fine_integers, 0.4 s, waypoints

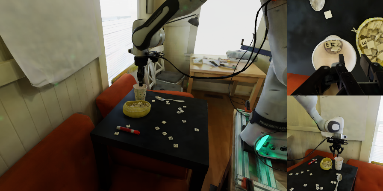R 621 -94 145, -3 1 -100, -34 94 2, 34. Camera 206 666 520, 41 -78 -47, -88 -47 1
62092,-9440,14538,5461,-30669,-286,3401

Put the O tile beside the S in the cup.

47799,1561,11152,5275,-30864,-20,3400
